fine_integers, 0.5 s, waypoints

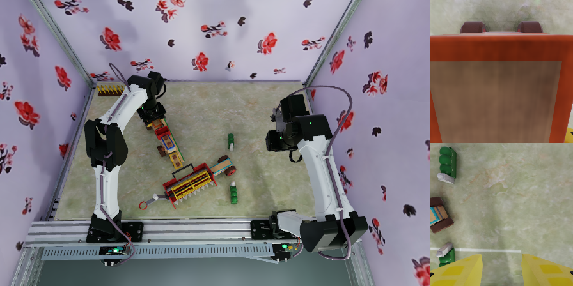R 247 -280 230, 32 2 -95, 7 -100 0, 31. L 436 188 94, 7 6 -100, 49 -87 -2, 31. Camera -121 -44 912, 48 -3 -88, -2 -100 2
24728,-28023,23046,-30858,-1019,-5044,3124,43581,18751,9438,-29940,-7760,-1235,3130

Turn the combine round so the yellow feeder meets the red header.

24749,-28007,23047,-30862,-1042,-5052,3116,43778,18472,9017,-30045,-7847,-1635,0
